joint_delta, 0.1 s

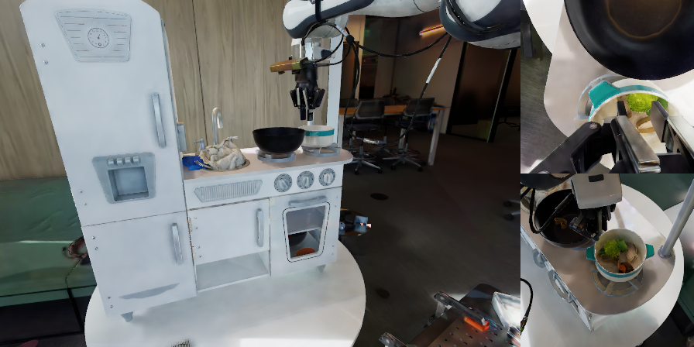R joints -5 23 6 -69 -5 91 85, 675 -14 362, 0 -5 -100, 100 10 -1, 30. Camera -5 536 453, 83 -45 -31, -48 -87 -3

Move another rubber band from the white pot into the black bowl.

R487509494516499493474501
